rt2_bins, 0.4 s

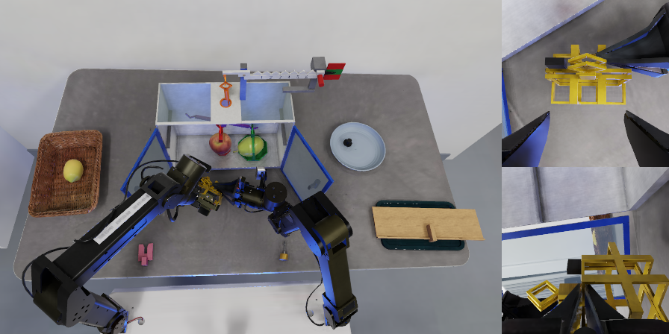R 357 30 106, 33 94 -1, -14 4 -99, 3. L 314 83 156, 32 -18 -93, -49 -87 0, 63. Camera 7 -18 1002, 42 -6 -91, -3 -100 5

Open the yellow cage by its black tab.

0 128 128 128 128 128 128 255 136 124 108 126 131 127 69
